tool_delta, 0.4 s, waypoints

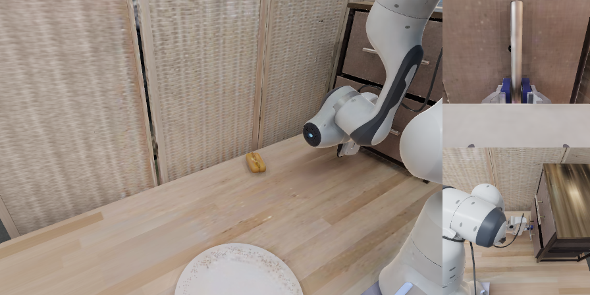R 497 427 860, 84 13 53, -11 99 -6, 12. Camera 567, 0 52 85, 100 0 0

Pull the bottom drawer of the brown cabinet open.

R501508418500499499488
